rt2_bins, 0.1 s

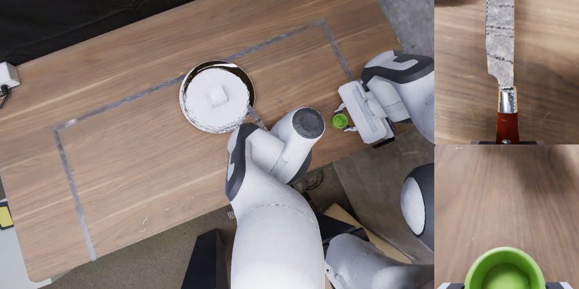R 408 -420 34, -1 50 -87, 100 0 -1, 48. L 425 -177 52, 0 0 -100, 18 -98 0, 15. Camera 401 38 817, 12 -5 -99, -38 -92 0

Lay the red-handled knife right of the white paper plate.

0 128 128 128 128 128 128 113 129 118 127 129 128 119 219
